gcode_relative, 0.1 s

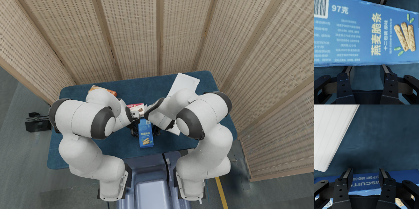R 291 -12 25, -17 38 -91, -98 -13 14, 42. L 275 112 33, -29 -32 -90, -93 -12 34, 42. Camera -118 -22 1135, 50 -1 -87, -1 -100 1

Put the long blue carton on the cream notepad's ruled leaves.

T1 G91 G1 X0.4 Y0.7 Z4.9 A0.0 B0.0 C0.0 S42.6
T2 G91 G1 X0.0 Y-0.8 Z4.8 A0.0 B0.0 C0.0 S42.7
